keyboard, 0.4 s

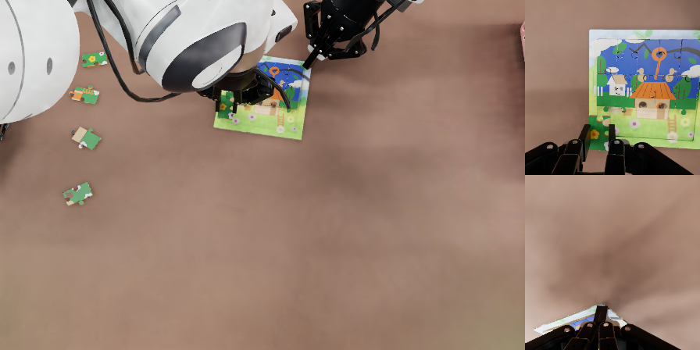R 93 848 502, -46 83 -33, 70 10 -71, 0. L -47 824 409, -8 100 2, 99 8 -14, 23. Camera 866, 1 94 33, 100 -1 0

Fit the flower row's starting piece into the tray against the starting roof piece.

R> a1 r1 w2 L> x10
